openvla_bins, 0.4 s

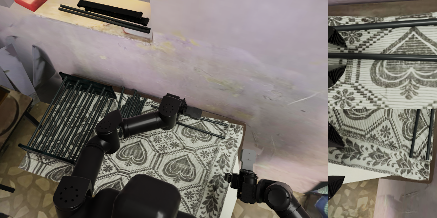R 298 287 1102, 5 11 99, 99 15 -7, 48. L 57 57 1375, 2 38 93, -33 88 -35, 29. Camera 1303, 0 -44 -90

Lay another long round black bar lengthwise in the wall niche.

128 128 128 128 128 128 131 128 131 138 128 128 128 82
